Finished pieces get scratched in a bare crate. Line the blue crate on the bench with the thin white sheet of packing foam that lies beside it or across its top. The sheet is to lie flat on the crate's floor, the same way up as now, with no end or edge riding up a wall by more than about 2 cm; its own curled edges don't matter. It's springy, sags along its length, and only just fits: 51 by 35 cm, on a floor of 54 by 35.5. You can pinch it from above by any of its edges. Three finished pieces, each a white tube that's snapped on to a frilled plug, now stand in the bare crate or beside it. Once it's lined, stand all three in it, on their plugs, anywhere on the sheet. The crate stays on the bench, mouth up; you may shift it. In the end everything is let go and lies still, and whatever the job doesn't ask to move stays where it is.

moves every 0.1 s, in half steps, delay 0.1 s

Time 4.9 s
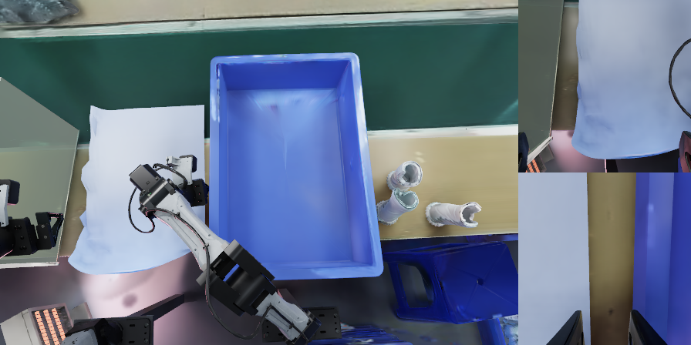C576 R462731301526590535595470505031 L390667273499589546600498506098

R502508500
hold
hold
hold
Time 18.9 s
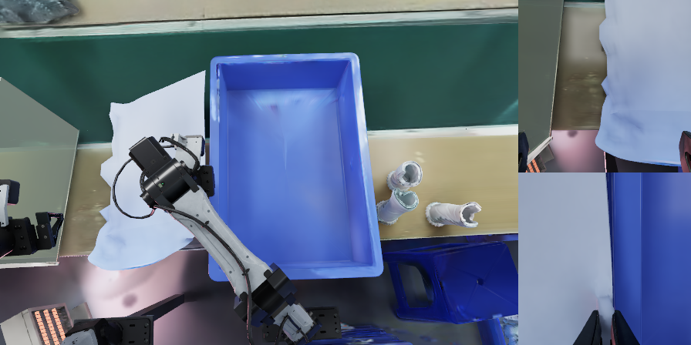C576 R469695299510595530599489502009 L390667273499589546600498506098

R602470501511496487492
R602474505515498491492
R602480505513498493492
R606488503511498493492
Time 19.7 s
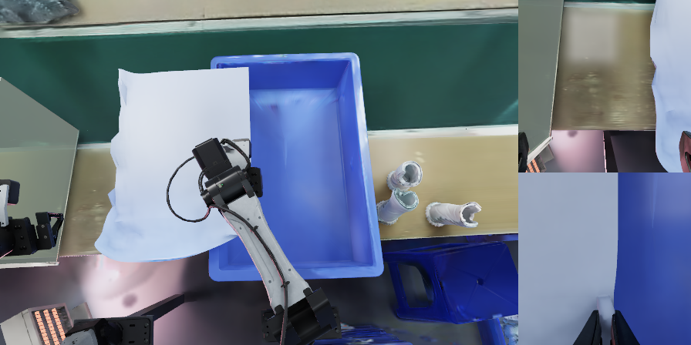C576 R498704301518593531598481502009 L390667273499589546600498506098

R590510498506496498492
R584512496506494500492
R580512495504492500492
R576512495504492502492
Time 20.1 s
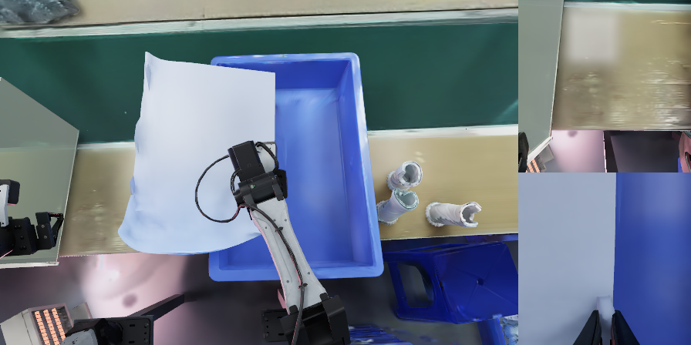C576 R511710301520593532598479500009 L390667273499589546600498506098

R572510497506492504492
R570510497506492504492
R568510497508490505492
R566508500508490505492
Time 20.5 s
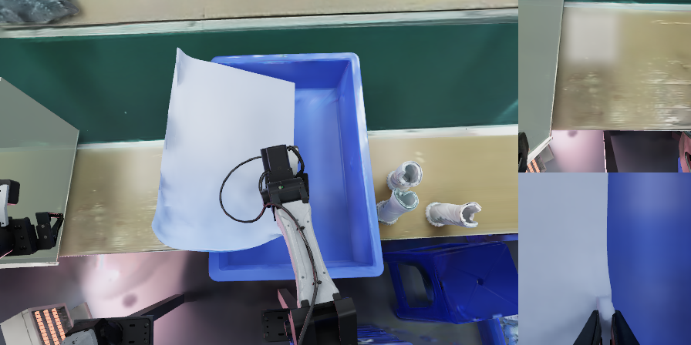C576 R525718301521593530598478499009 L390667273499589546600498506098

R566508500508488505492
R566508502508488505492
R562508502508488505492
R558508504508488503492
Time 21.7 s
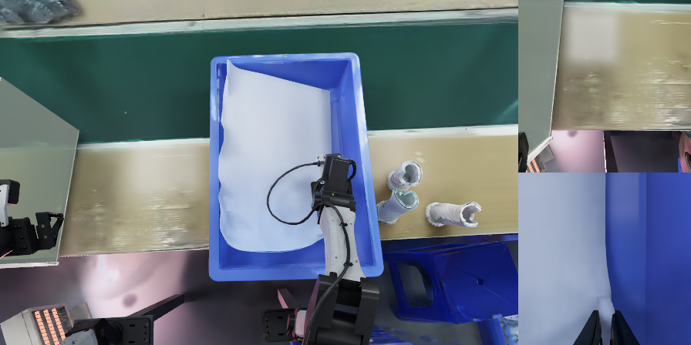C576 R555734302526590534596472502009 L390667273499589546600498506098

R538500499501498486492
R528498498501500490492
R522496497503500492492
R520494499503500492492
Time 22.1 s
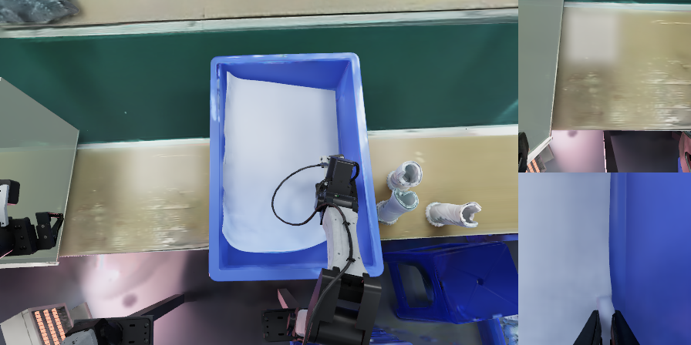C576 R560736302532588534593465503009 L390667273499589546600498506098

R522496499502500494492
R522496501502500494492
R522496501504500494492
R516494501
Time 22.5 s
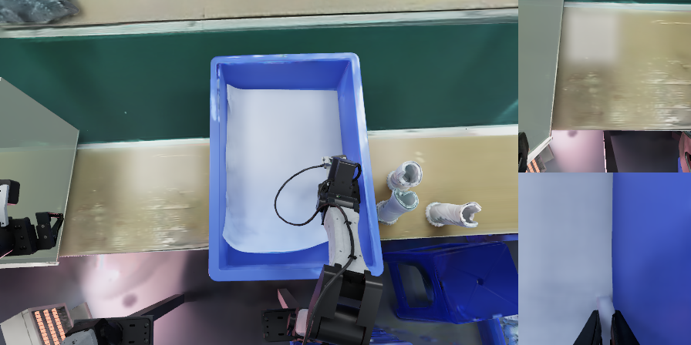C576 R563737302535587534592461504009 L390667273499589546600498506098

R512492501
R510488501
R510488501
R510488501
R510488501
R510488501
R510488501
R510488501
R510488501
R510488501
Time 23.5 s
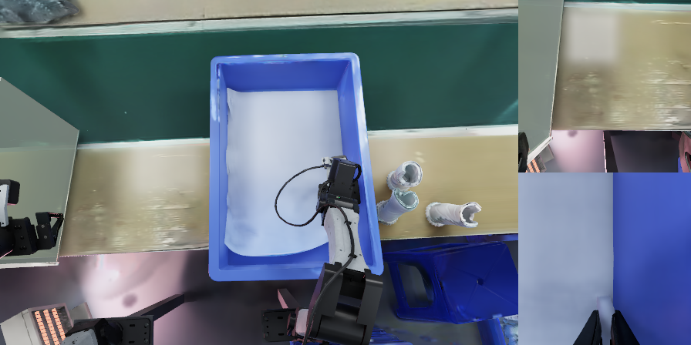C576 R563738302536587534592461504009 L390667273499589546600498506098

R508488501
R506488500
R504490500
R504490500
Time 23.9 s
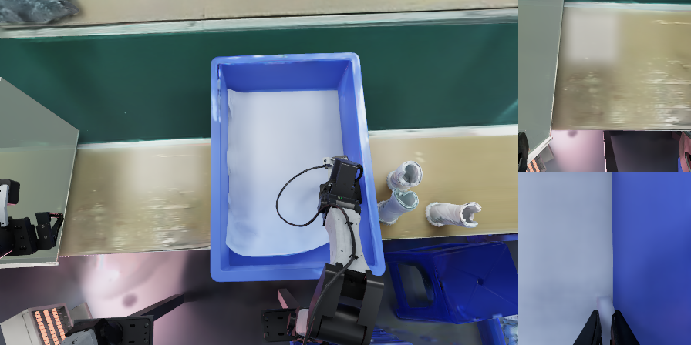C576 R564737302535587535592461504009 L390667273499589546600498506098

R502492500
R502492500
R502494500
R502496502
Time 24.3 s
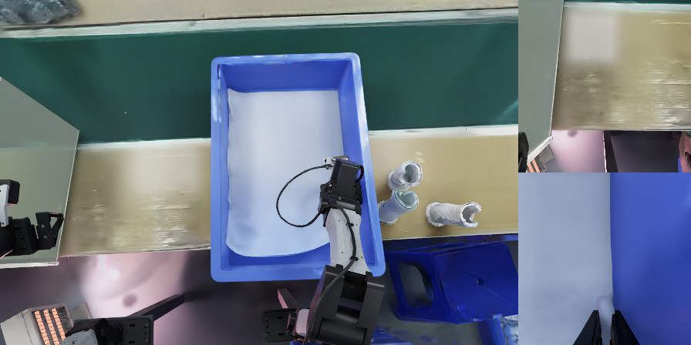C576 R564737302535587535592461504009 L390667273499589546600498506098

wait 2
R502496502500500498516
R502498502500500498516
R502498502500500498512
hold
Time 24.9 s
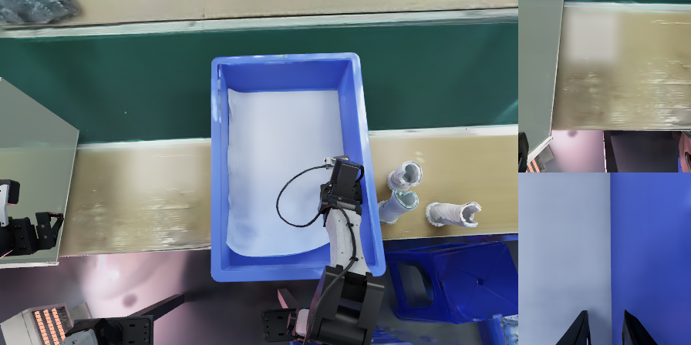C576 R564737302535587535592461504023 L390667273499589546600498506098

hold
hold
R489460487
R474424474
R473388482
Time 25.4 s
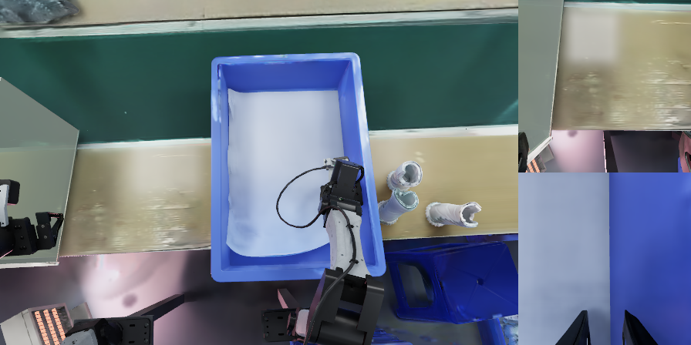C576 R564733297538587531591459503024 L390667273499589546600498506098

R472376504508498503500
R472374522510496507500
R474376524510494507500
R478376525509494509500
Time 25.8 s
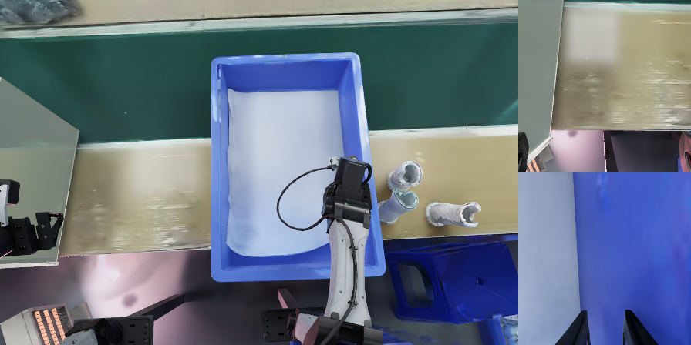C576 R564714294541586530590457502024 L390667273499589546600498506098

R482378523509496511500
R507392518513506513500
R529406512515514517500
R550450501515522523500
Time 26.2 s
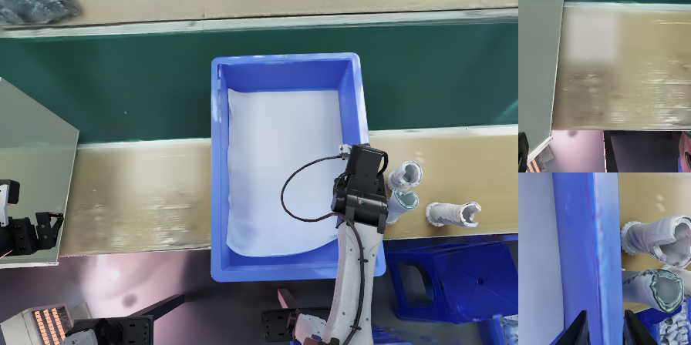C576 R568691294543585531590456495024 L390667273499589546600498506098

R556490504514524525500
R538522507508518529500
R537534511508518529510
R543530513512520529510
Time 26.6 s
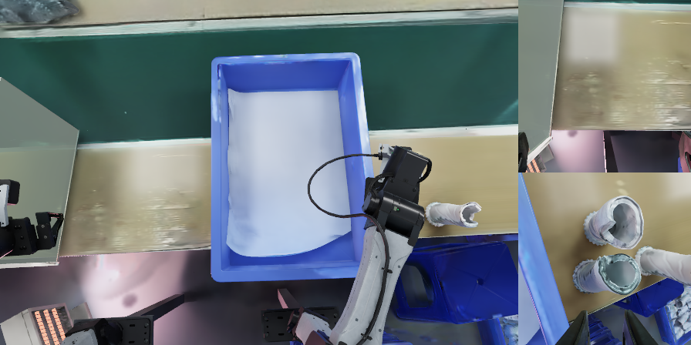C576 R580688290544585528589460479026 L390667273499589546600498506098

R539526515514518527505
R545524517516520527517
R549526519518520527517
R545526521518518525508
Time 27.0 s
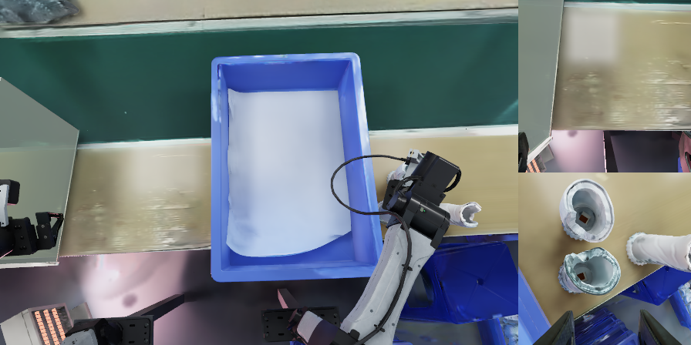C576 R593691286543587524586468461049 L390667273499589546600498506098

R547530521518520527513
R551528521518522527513
R549526523518520525506
R549530519518520525513
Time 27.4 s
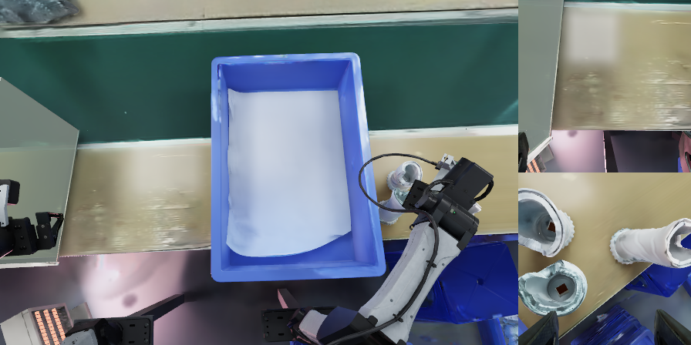C576 R604693284542588521581474448061 L390667273499589546600498506098

R551532519520522527513
R547530519518520525506
R549534517518520527512
R547534519518520527512
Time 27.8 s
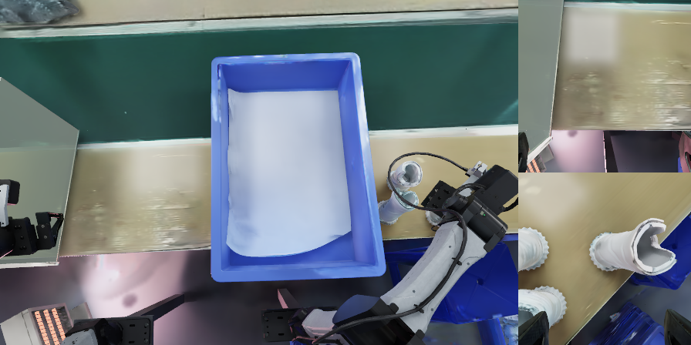C576 R617695281540590519572482433080 L390667273499589546600498506098

R547534521518520525506
R524532524517512521500
R514528527517508521513
R512524529517506519513
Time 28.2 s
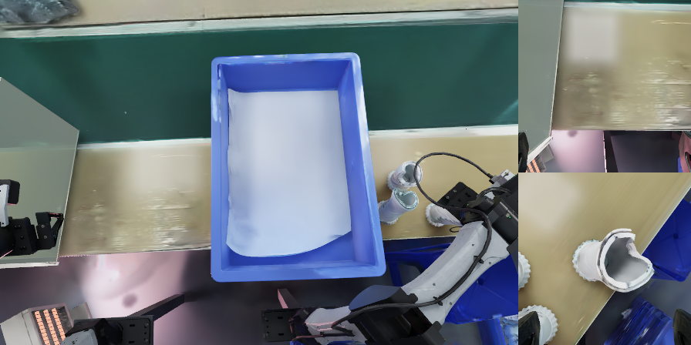C576 R626698279539591517564488424092 L390667273499589546600498506098

R516526529515506519506
R512530527513504519500
R506530528513502519500
R504528528513502519500
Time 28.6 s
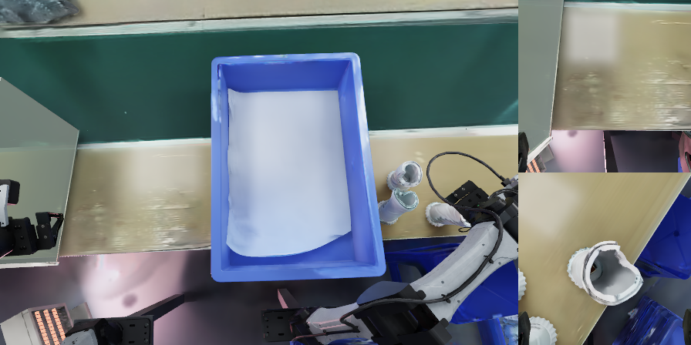C576 R631698278538591517559490420097 L390667273499589546600498506098

R502526530513502517500
R502526530513500517500
R502528530513500517500
R498528530513498517500
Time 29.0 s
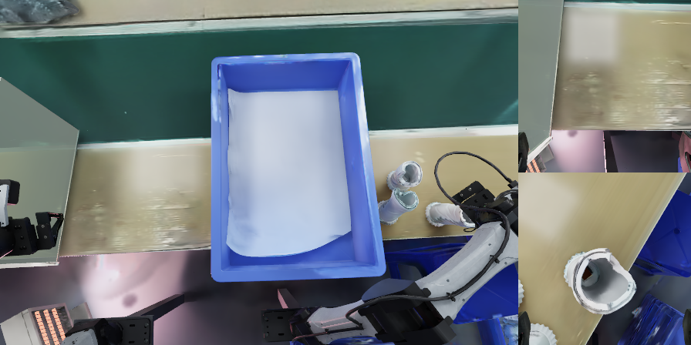C576 R633698277538591517556492417097 L390667273499589546600498506098

R492526532511496517500
R488526533511494517500
R488524533511494515500
R486526533511494515500
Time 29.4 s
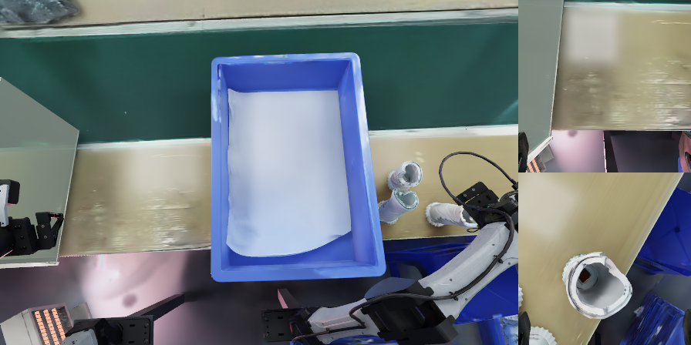C576 R634699277537591517555493416097 L390667273499589546600498506098

R486526533511494515500
R486522529509494513500
R488514523507494509500
R491502517506496504500
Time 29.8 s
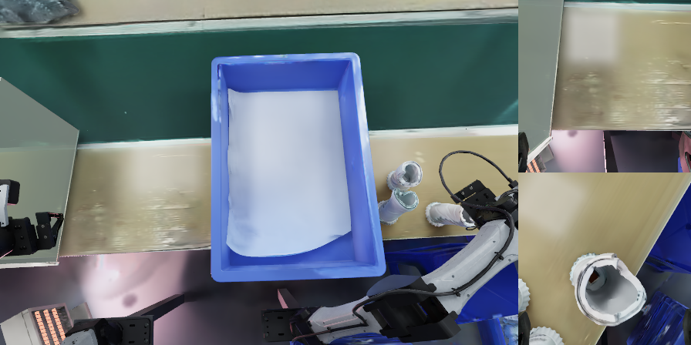C576 R633702279532593519556498417097 L390667273499589546600498506098

R495496510
R498498504
hold
hold
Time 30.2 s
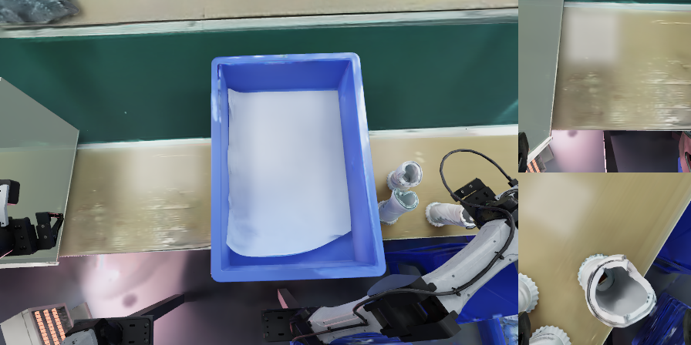C576 R633702281531592522556501417097 L390667273499589546600498506098

hold
R502532494
R507562490
R501562486
R495562488496498504500
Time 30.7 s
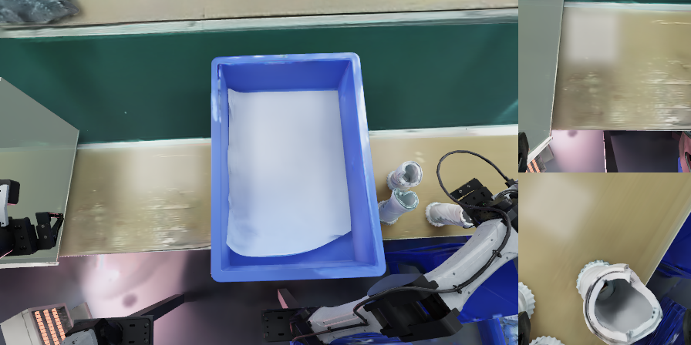C576 R634709281531593522556501417097 L390667273499589546600498506098

R506560496
R504564494
R500566494496498504500
R501564492494498504500
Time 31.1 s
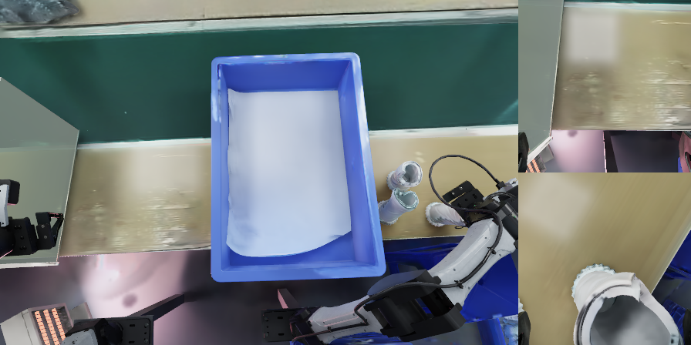C576 R635714282532592523556501417097 L390667273499589546600498506098

R501562492496498504500
R499546492496498504500
R495532490496498504500
R495522490
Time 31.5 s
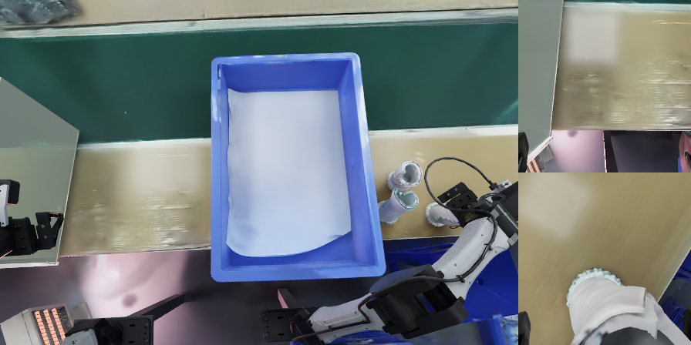C576 R636721283531592523556501417097 L390667273499589546600498506098

R495518490
R497518490496498502460
R497518490496498502460
R497514492498500502460
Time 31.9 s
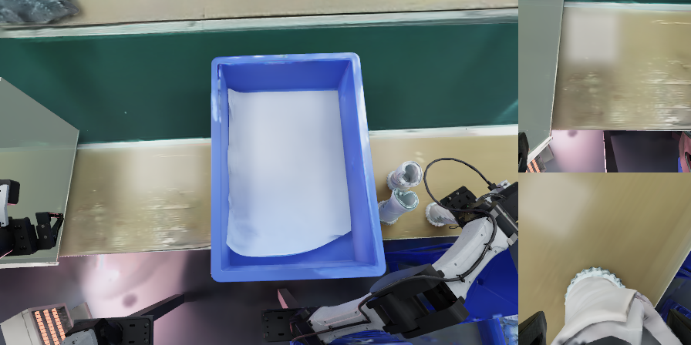C576 R636721283531592522557501418069 L390667273499589546600498506098

R497512492498500502460
R495512490496500504460
R495512492496500504460
R490470493498500502490
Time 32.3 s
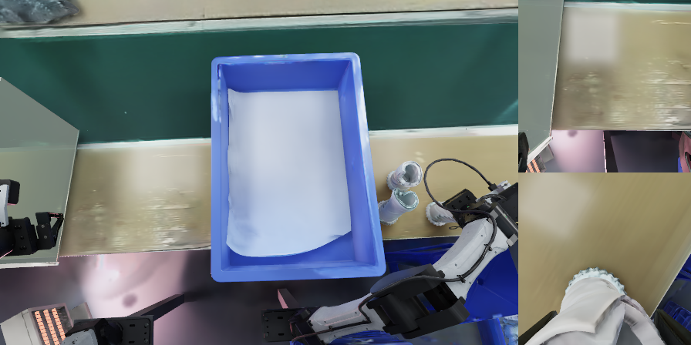C576 R636722283531592523557502418061 L390667273499589546600498506098

R488428495498500500490
R484386503505500492490
R493346522516500477490
R508350527518502471490
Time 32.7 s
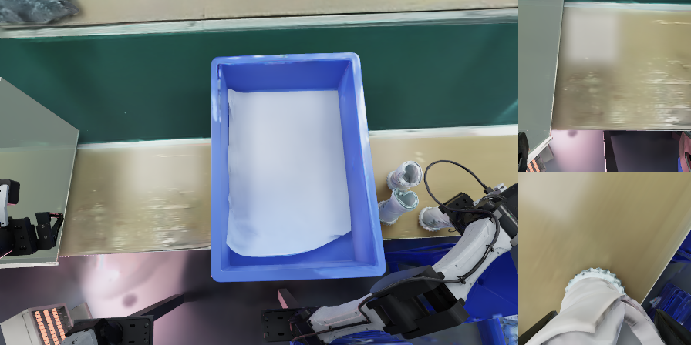C576 R631720279524595518557502418061 L390667273499589546600498506098

R502324532522502467490
R504354526520502471490
R496344524520504471490
R486330527522506471490
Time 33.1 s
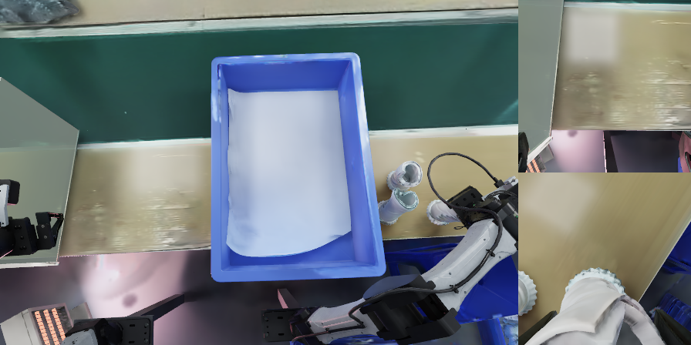C576 R630707282530592523558502418061 L390667273499589546600498506098

R488346525520506473490
R482332529524506470490
R460336531524506472490
R466362526520506475490
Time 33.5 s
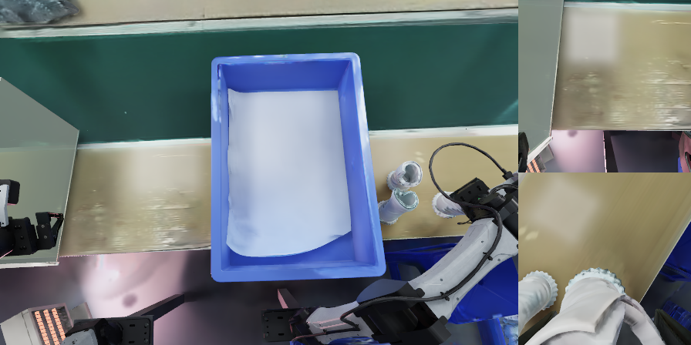C576 R626693285536589527558502418061 L390667273499589546600498506098

R450358535522506477490
R442376534521510481490
R429390539521510483490
R431398536521510483490
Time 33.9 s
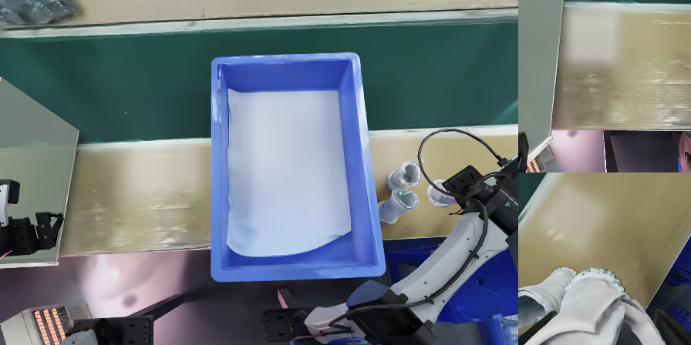C576 R617684292538587531559503419061 L390667273499589546600498506098

R428416529519512487490
R424434525516512493490
R422448527514512495490
R422450527514512497490
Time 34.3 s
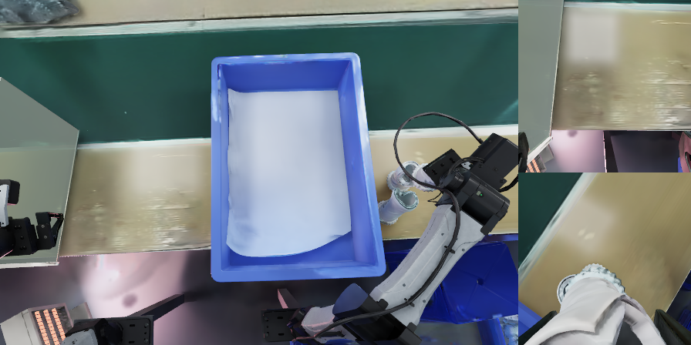C576 R604680299539585535559506419061 L390667273499589546600498506098

R420448527514512497490
R426446523516514495490
R426444523516514495490
R424444523516514495490
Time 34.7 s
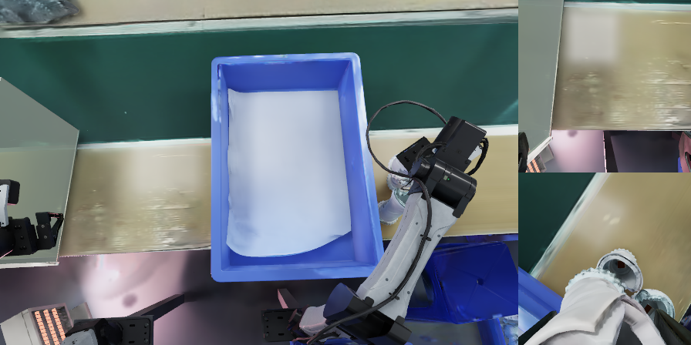C576 R593680305538586535558508419061 L390667273499589546600498506098

R428444523516514495490
R428442525518514495490
R430442527520514495490
R434440528520514495490
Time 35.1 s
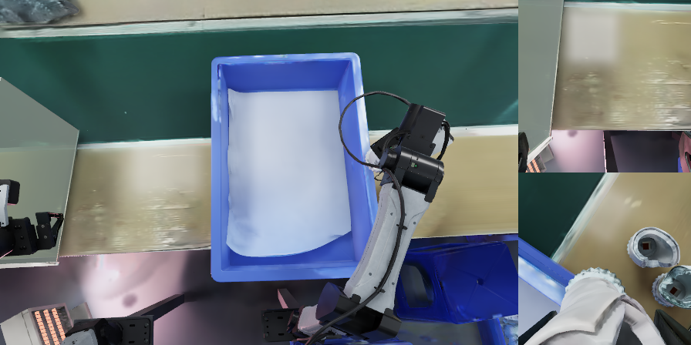C576 R578681311536586535557509418061 L390667273499589546600498506098

R434440532520514497490
R433438536522514497490
R437444542522514497490
R437466540516514499490
